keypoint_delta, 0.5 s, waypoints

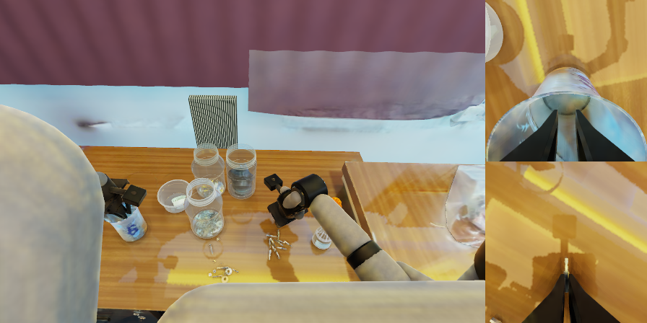R 112 659 405, -16 94 30, 88 0 48, 4. L -328 576 362, 20 98 -5, -23 0 -97, 15. Base. Camera 672, 0 71 70, 100 0 0

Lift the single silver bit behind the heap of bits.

R499487493498498503490499500 L500500500499500495501500504 B500500500
